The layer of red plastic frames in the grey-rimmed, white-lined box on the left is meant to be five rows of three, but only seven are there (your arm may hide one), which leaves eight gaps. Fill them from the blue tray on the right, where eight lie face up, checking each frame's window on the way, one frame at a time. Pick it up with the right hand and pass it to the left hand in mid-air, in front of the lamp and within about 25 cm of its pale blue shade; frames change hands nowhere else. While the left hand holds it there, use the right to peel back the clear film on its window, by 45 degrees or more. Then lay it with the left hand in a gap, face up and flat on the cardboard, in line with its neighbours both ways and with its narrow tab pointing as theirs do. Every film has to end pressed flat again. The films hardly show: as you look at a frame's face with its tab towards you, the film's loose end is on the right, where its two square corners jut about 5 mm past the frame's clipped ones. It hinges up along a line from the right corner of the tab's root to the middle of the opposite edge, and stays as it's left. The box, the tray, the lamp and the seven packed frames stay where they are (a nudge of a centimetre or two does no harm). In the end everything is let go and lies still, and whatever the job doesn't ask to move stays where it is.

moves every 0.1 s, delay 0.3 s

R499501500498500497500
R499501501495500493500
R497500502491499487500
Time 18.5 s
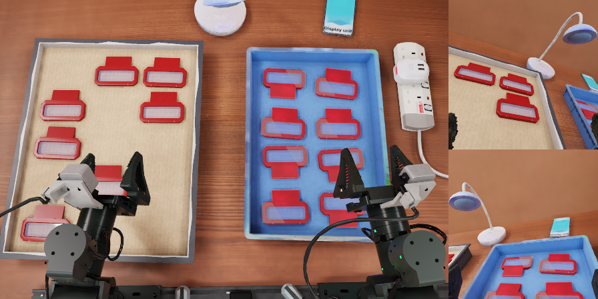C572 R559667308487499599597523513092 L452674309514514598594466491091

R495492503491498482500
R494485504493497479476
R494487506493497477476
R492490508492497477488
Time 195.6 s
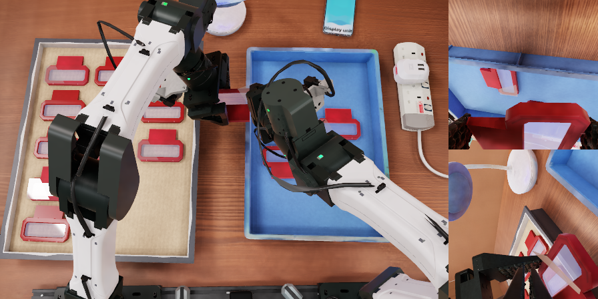C572 R513674340470556577526583450004 L500688335542588480508518598070

R511505494498497500500
R511505494498497500500
R509505493498497500500
R507505492498497500506
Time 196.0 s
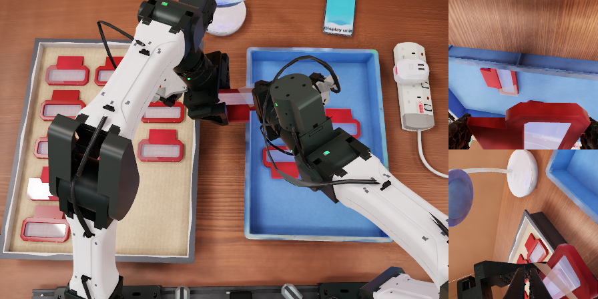C572 R515674341469556577527583450004 L500688335542588480508518598070

R505505491498497500506
R504505490498498501537
R504505490498498501534
R504505490498498501516
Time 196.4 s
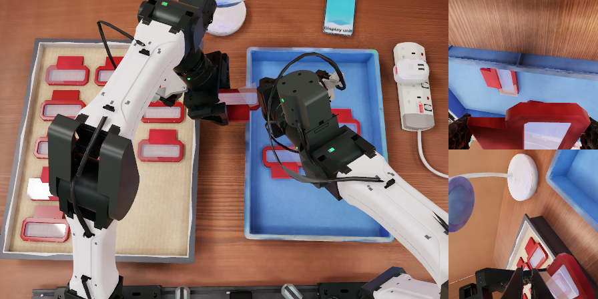C572 R517674342470556577527583450008 L500688335542588480508518598070

R503503493
R502503496
R501503498
R501502499
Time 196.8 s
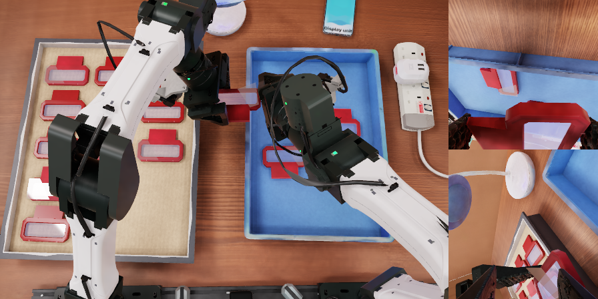C572 R518674340468556576527582450043 L500688335542588480508518598070

hold
hold
hold
hold
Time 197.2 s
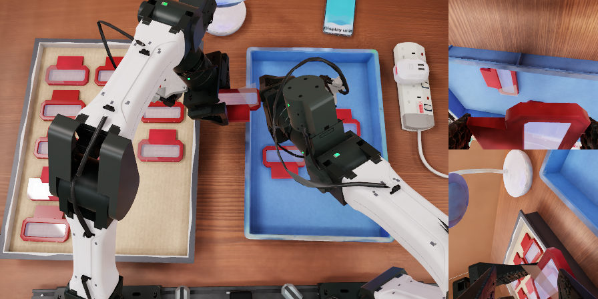C572 R518675340467557575527582450043 L500688335542588480508518598070

R496500497500499499500
R491500495500498499500
R486499493500496500500
R483499491500495500500
R485499493500496500500
R489498495500497500500
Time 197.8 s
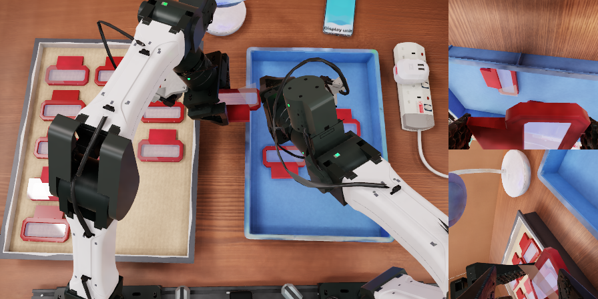C572 R518675339467558575528582449043 L500688335542588480508518598070

R493497495500498500485
R495496494501498501485
R497492490501498501476
R499489486502498501483
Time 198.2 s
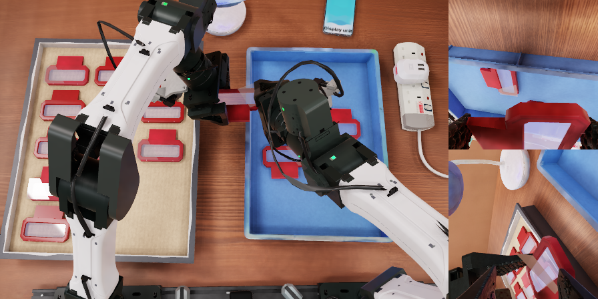C572 R516676337466559573530581449036 L500688335542588480508518598070

R498492488501498501487
R496496491500499501494
R490500492500500500500
R484502490500502500500
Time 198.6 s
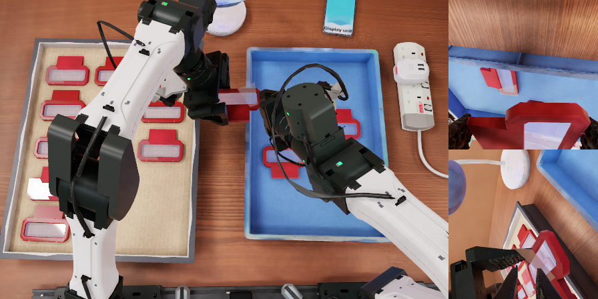C572 R517673335465558574529582450011 L500688335542588480508518598070

R480501489500503500500
R480501490500505500500
R487501495500506500500
R493501500500505500500
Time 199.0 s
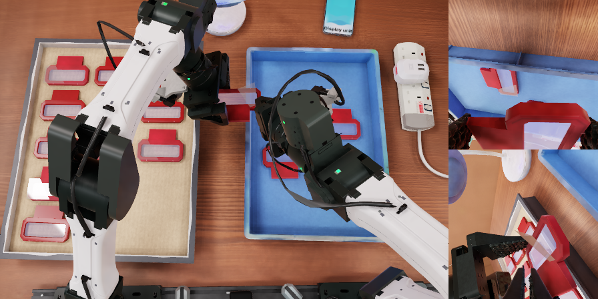C572 R514673332464557573530582451005 L500688335542588480508518598070

R495504509500505500500
R492506513500503500500
R489507515
R489503515
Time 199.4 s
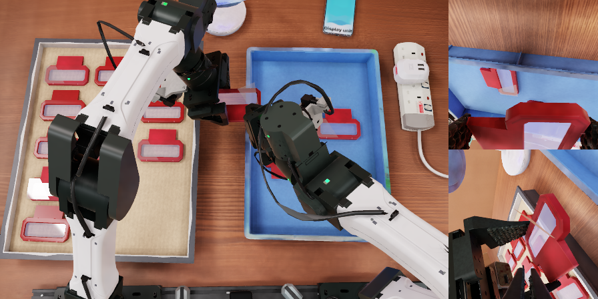C572 R510673329465557574529582450005 L500688335542588480508518598070

R489498515
R489496515
R490496516
R490497516
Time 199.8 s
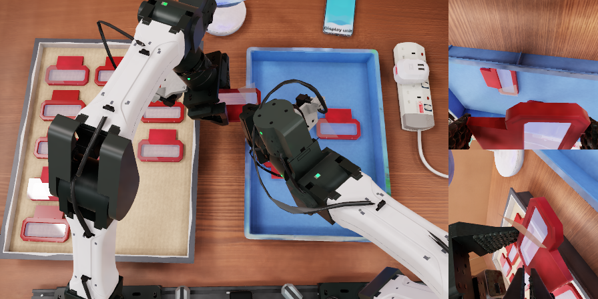C572 R509677331466559573530581449005 L500688335542588480508518598070

R491497515
R493496512
R494495510
R494494510
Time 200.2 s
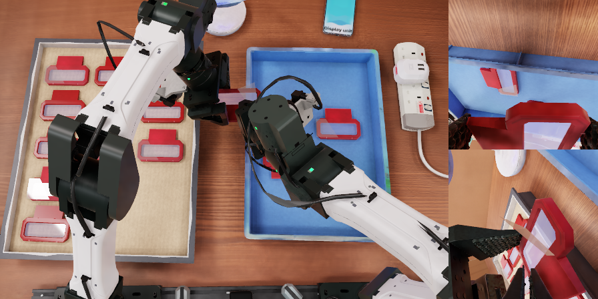C572 R507678333466559574530581449005 L500688335542588480508518598070

R494494509
R494494510
R496496507
R499498504
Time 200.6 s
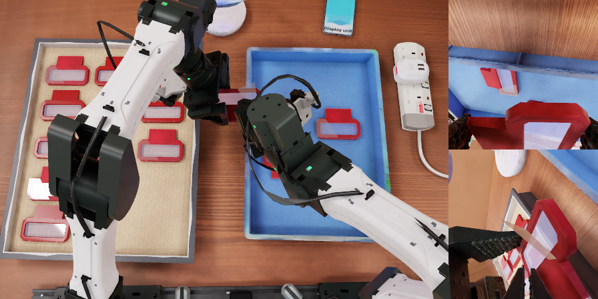C572 R507678334466559574530581449005 L500688335542588480508518598070

R500499502
R501499502
hold
hold
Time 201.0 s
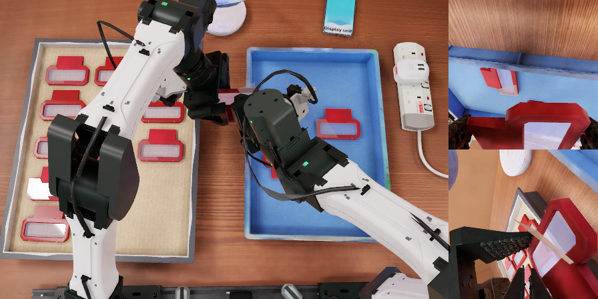C572 R506677336466558574529582450005 L500688335542588480508518598070

hold
hold
hold
R504500503500502500526
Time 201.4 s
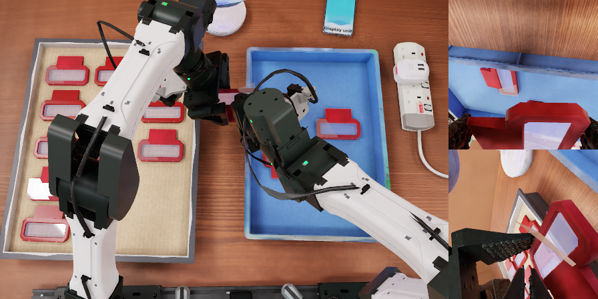C572 R506677336466557575528582450005 L500688335542588480508518598070

R508500506500503500526
R516500510500505500513
R520500513500506500500
R516500510500505500500
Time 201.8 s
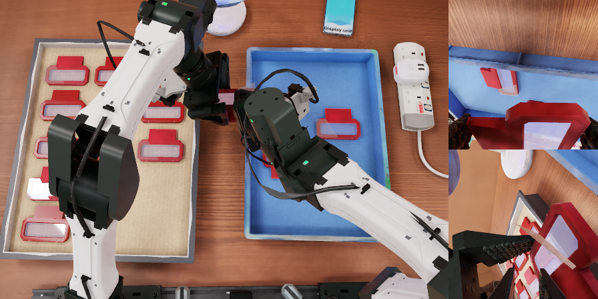C572 R507677337467557575528582450023 L500688335542588480508518598070

R511501506499503500500
R504501501
R502501500
R505502502499501499536
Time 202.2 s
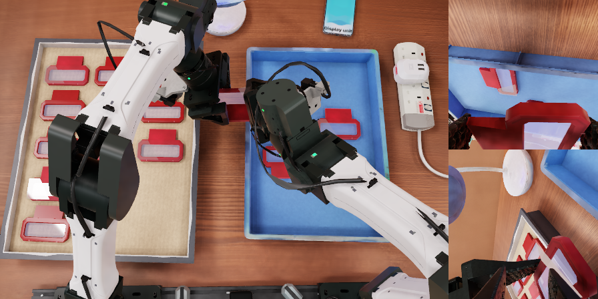C572 R512676341472557577524582448030 L500688335543588481508517598070

R510502504499503499536
R515504505499504499517
R517505506498504499500
R516504503498504499500
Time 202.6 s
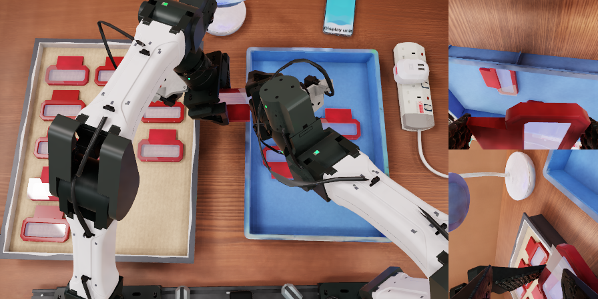C572 R514675342473556578523583448056 L500688335542588481508517598070

R513503500498503499500
R511496489
R512489481
R512481476501500500495
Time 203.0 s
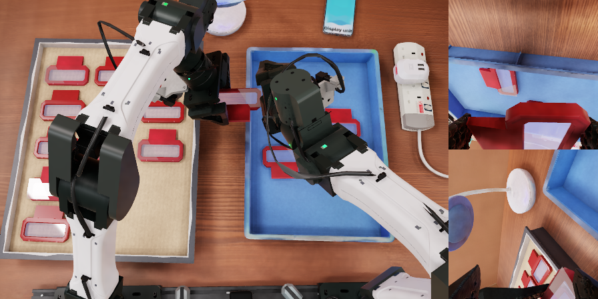C572 R519676345477557579520582447065 L500688335542589481508517598070

R513478475502500501495
R509491479
R506502484
R503509487498498498500
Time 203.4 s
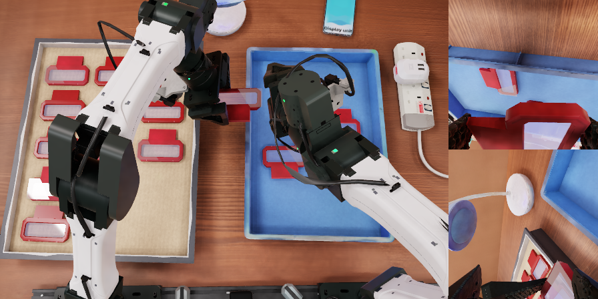C572 R522671341479557579519582446062 L500688335542589481508517598070

R502511488497498498500
R502509489498498499500
R501507489
R501507489
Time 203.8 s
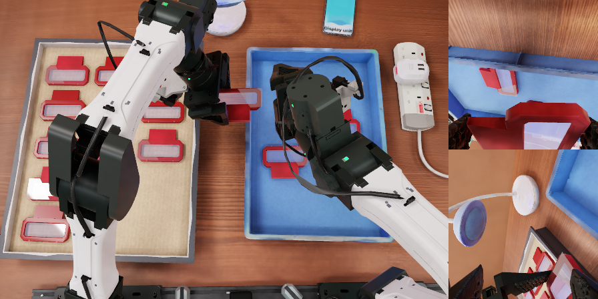C572 R524668339479556580518583447061 L500688335542589481508517598070

R500504492
R499503495
R499503497
R499503498
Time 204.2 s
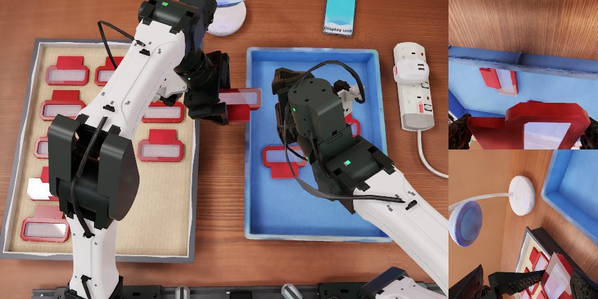C572 R525669338479557580519582447061 L500688335542589481508517598070

R498501498
R498500499
hold
hold
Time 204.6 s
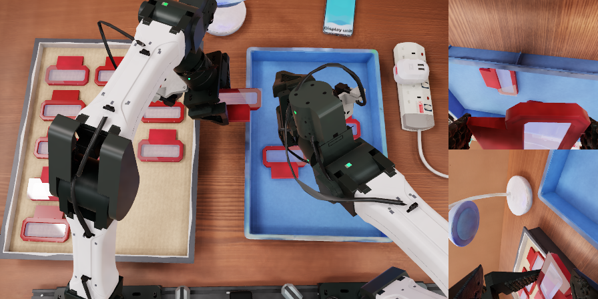C572 R525670337479557579519582446061 L500688335542589481508517598070

hold
R500500500499498496500 L500500500502504501490
R500500500499496492500 L500500500504508501490
R499498501500492487500 L499500500508515502490
R498493505501489483500 L498500499511521503490
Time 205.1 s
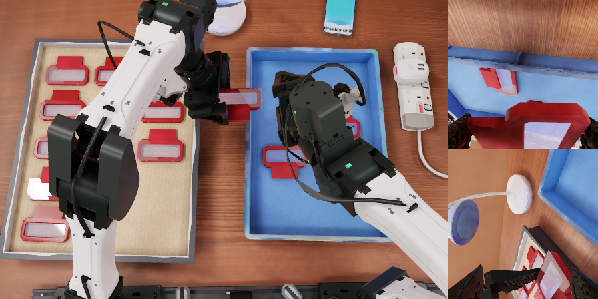C572 R525670336479558579520581446061 L500688335542589481508517598070

R498491507501486480506 L497500498513524504490
R498493509501485479506 L496499498514526504490
R499497509500484478500 L494498498514527504490
R500499509500483478500 L492497496514528505490
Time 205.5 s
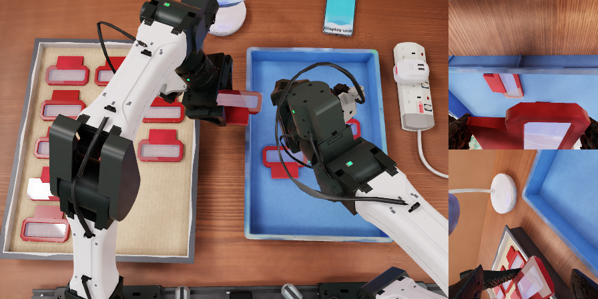C572 R526672334481564574536575444062 L500689334540590481521512597070

R501499509500483479500 L491496495514528505490
R503500510500483479500 L490495493514529505490
R506501511499483479500 L489496491512529506490
R507502511499482479500 L488498491512529506490
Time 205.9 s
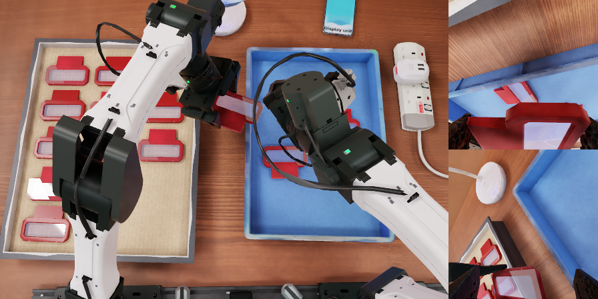C572 R526673334484570569561562451066 L500689334534592482545501590070

R507502511499482480500 L487499490511529506490
R507503511498481481500 L486499489511529506490
R508504511498481481500 L485497489511530506490
R509505511498480482500 L485497489511530507490
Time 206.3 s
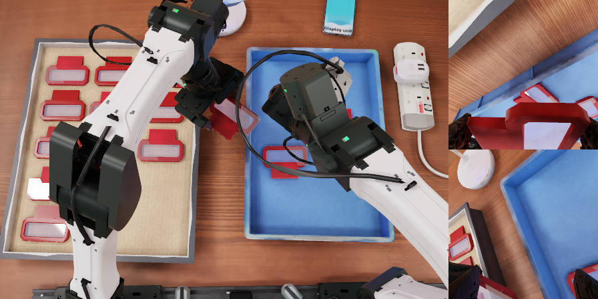C572 R527675334487576563581545462066 L498689331527595483567494574070

R509506511498480482500 L485497488510530507490
R510507511497479482500 L484498488510530507490
R510508511496479483500 L483499488509530507490
R511508511496478483500 L482498488509530506490
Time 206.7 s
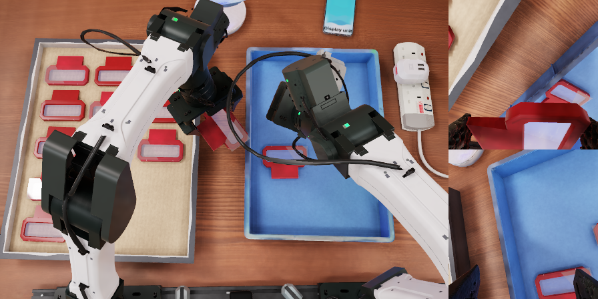C572 R530678334490582557594526479066 L494689327519597485585491552070

R511508511496478484500 L482498488508531506490
R511509511496478485500 L482498488508531507490
R511510511496477485500 L483499488508531507490
R511510511495477485500 L483499488507531507490
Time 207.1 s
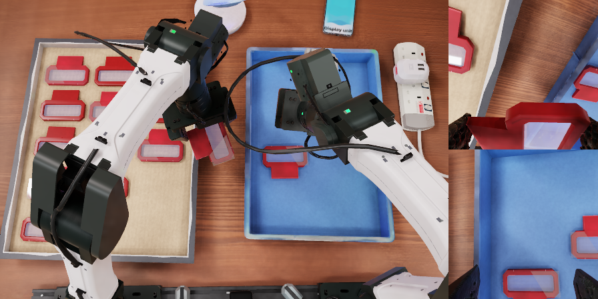C572 R533682334494587550600508499066 L490689322512598486596492526070

R511510510495477486500 L482499488506531507490
R511510511495477487500 L482499489506531508490
R511510510494476488500 L482499489505531508490
R511510511494476488500 L483498489505531508490
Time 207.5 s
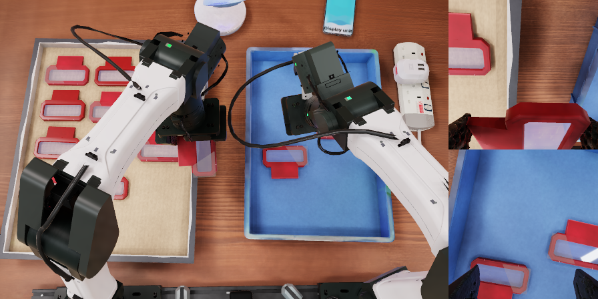C572 R537686334497591542597493522066 L486688317505599489600495497070

R510509511493476489500 L483499489504531508490
R510509510493476489500 L483500489504531508490
R509509510493476490500 L483502491503531508490
R509509510493475490500 L484503491502530508490
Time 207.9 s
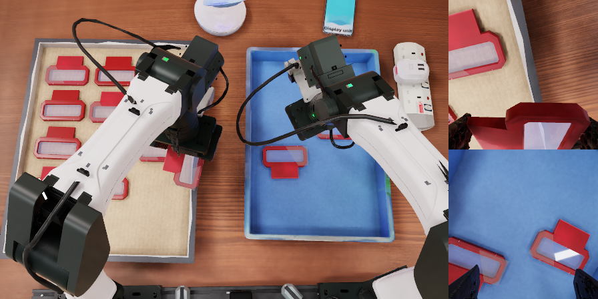C572 R540690334500594534587483546066 L482688312497600491595500469070

R508508510492475491500 L485504493502530508490
R508508510492475491500 L486506493502530509490
R508507511492476492500 L486507494501531509490
R508507510492476492500 L487508494500531509490
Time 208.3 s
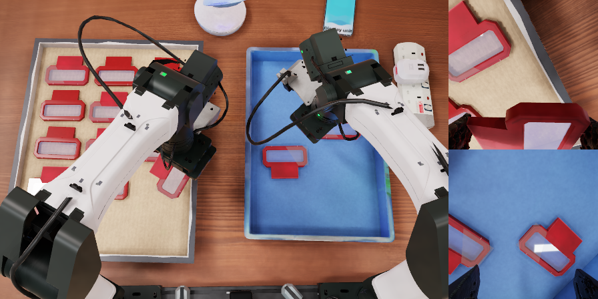C572 R543693334503597525570480568066 L477689307491599493582504443070

R508507510492476493500 L487509495499530509490
R508507510491475493500 L488510495499530509490
R507506510491475493500 L489510497499530509490
R507506510491475494500 L489509497498530509490
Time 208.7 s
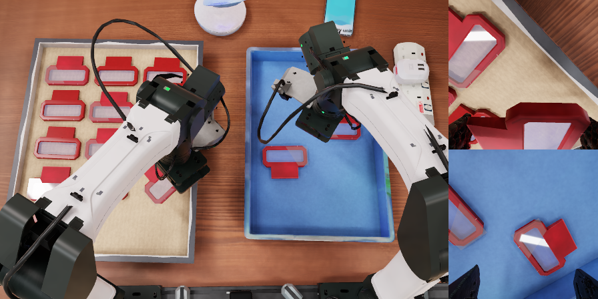C572 R544695333505599516549484586066 L474692304484599496562507422070

R507506510491476495500 L490507498498530510490
R507506510490476495500 L491506499497530510490
R506513510492480496500 L492505500497530510490
R505519510494485497500 L492505501496529510490
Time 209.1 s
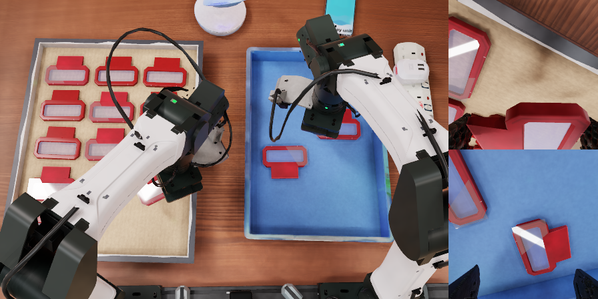C572 R545696333508599507524492597066 L472696302477597498538507408070

R506517508496491497500 L493504501497521508490
R506517507498496498500 L494506501498516507490
R505517508 L494509501499511506490
R506519506 L495510501499509506490
